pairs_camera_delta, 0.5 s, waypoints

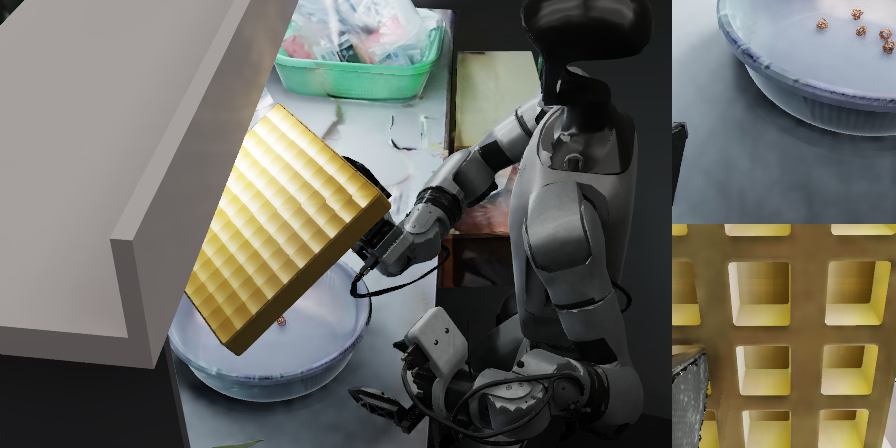R -9 -53 1116, -48 -50 -72, 72 -69 1, 54. L 49 161 1043, -75 -14 65, 62 -49 61, 82. Camera 917, 0 -80 -60

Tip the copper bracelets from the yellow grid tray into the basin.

R: position x=-2 y=+8 z=-10 rotation rx=+5.2 ry=+3.2 rz=-6.7 grip=-41 | L: position x=+0 y=+0 z=+0
